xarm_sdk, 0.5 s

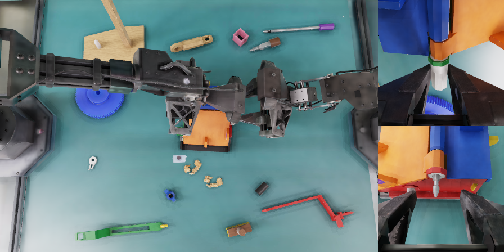R 53 -91 56, 3 76 -65, 100 -4 1, 43. L 61 55 68, 12 22 -97, -99 6 -11, 13. Camera -156 -7 792, 22 4 -97, 0 -100 -5
right.set_servo_cartesian([53.4, -91.2, 55.9, 179.3, -49.3, 88.5])
right.set_gripper_position(501)
left.set_servo_cartesian([60.9, 55.2, 68.0, -173.6, 13.3, -92.2])
left.set_gripper_position(151)

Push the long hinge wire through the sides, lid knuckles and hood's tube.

right.set_servo_cartesian([30.5, -114.9, 93.3, 170.9, -57.2, 106.7])
right.set_gripper_position(365)
left.set_gripper_position(0)
